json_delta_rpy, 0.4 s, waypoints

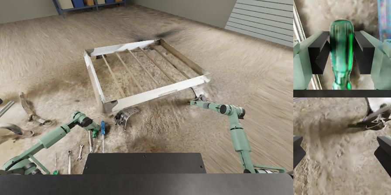R 724 -424 212, 72 2 -69, -2 -100 -5, 75. L 579 422 25, 21 2 -98, 14 -99 1, 27. Base. Camera 105 -1 957, 67 -1 -74, -1 -100 1

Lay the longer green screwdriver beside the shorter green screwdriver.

{"right": {"position": {"x": 0.0, "y": 0.0, "z": 0.1}, "rotation": {"roll": 0.0, "pitch": 0.0, "yaw": 0.1}}, "left": {"position": {"x": 0.5, "y": -2.0, "z": 52.5}, "rotation": {"roll": 0.1, "pitch": -0.1, "yaw": -0.5}, "grip": 0.15}}
